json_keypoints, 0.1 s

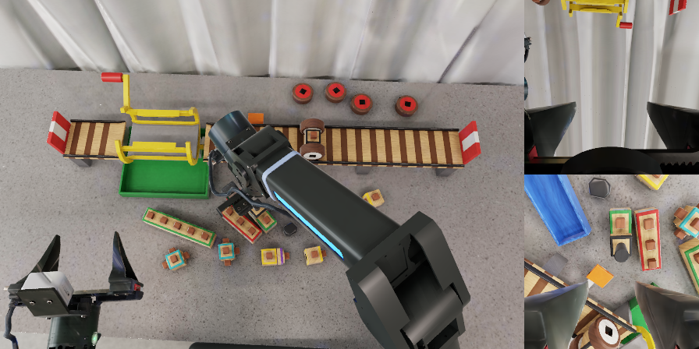R 368 17 133, 12 4 -99, -60 80 -4, 47. L 244 259 294, 100 4 -8, -4 100 -3, 84. Camera 150 3 845, 33 1 -94, -1 -100 -1
{"right": {"points": [352.8, 11.7, 251.9, 387.8, -9.8, 134.4, 347.8, 43.5, 131.6]}, "left": {"points": [124.6, 253.9, 304.2, 241.9, 310.5, 292.8, 246.2, 206.9, 295.9]}}

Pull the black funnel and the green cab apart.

{"right": {"points": [361.4, 26.0, 237.3, 388.1, 1.8, 118.2, 346.5, 53.3, 116.8]}, "left": {"points": [124.6, 253.9, 304.2, 241.9, 310.5, 292.8, 246.2, 206.9, 295.8]}}
